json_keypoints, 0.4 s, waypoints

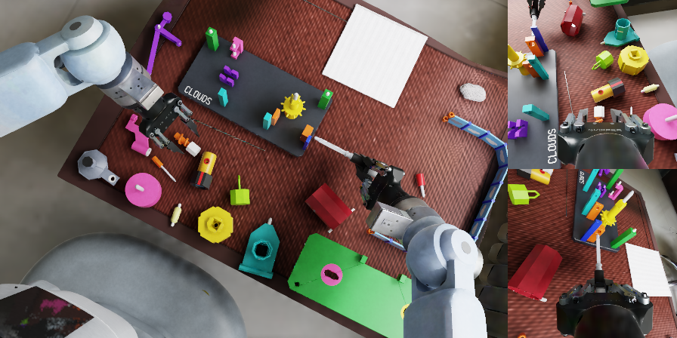R 518 -272 56, 44 50 -75, 87 -3 49, 18. L 400 43 49, -10 -50 -86, -98 22 -1, 44. Camera 266 -169 1118, 13 7 -99, 45 -89 0
{"right": {"points": [465.6, -331.5, 145.9, 501.9, -271.2, 46.9, 534.7, -272.3, 65.4]}, "left": {"points": [412.4, 103.4, 152.4, 369.3, 49.8, 49.0, 431.4, 36.0, 49.9]}}

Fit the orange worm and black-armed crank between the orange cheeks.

{"right": {"points": [465.8, -331.2, 145.8, 509.7, -271.0, 51.3, 527.1, -271.6, 61.1]}, "left": {"points": [413.0, 105.9, 149.6, 369.7, 54.2, 45.5, 431.2, 40.7, 45.7]}}
